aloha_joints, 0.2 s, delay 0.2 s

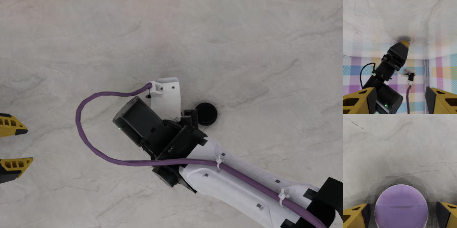R joints 44 125 82 -22 23 38, 396 -13 17, 55 -1 -84, 1 -100 2, 66. L joints 11 104 70 -56 57 -91, 342 230 130, 15 -82 -55, 98 19 -2, 49. Camera 180 -3 780, 28 -3 -96, -10 -100 0
[0.187, 1.808, 1.221, -0.976, 0.990, -1.581, 0.53, 0.768, 2.174, 1.426, -0.384, 0.401, 0.667, 0.71]

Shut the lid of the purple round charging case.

[0.187, 1.808, 1.221, -0.976, 0.990, -1.581, 0.53, 0.766, 2.153, 1.447, -0.423, 0.395, 0.666, 0.73]
